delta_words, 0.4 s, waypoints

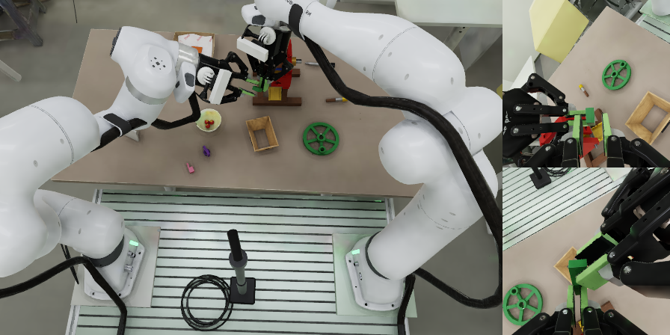R 43 839 588, -17 88 -44, -85 9 51, 9. L 9 813 564, 84 53 4, -36 61 -70, 27. Camera 1076, 1 92 38, 100 -1 0

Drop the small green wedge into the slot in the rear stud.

R right 0 close 8 L right 3 down 1 away 1 tipaway 0 close 27
